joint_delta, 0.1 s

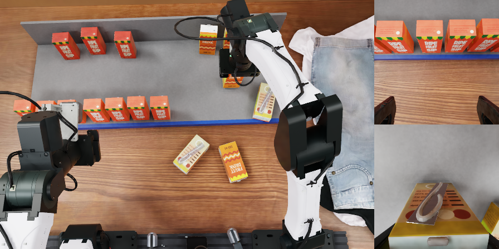R joints 17 126 111 -66 2 15, 447 -122 106, 14 0 -99, 2 -100 0, 49. L joints 1 51 51 -55 0 0, 239 251 212, 58 0 -81, 1 -100 1, 69. Camera 38 2 901, 31 1 -95, -1 -100 -2

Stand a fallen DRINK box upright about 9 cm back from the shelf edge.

R501509499502502501496 L500500500500500500499
